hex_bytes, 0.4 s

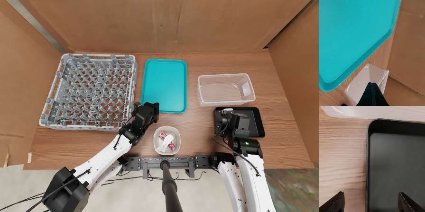R 328 685 134, 15 85 50, 99 -17 0, 53. L -20 640 231, 38 52 76, -1 -82 57, 0. Camera 790, -1 95 33, 100 1 0

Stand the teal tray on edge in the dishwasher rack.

8008008008008008007198CB54495886F81B819FFF
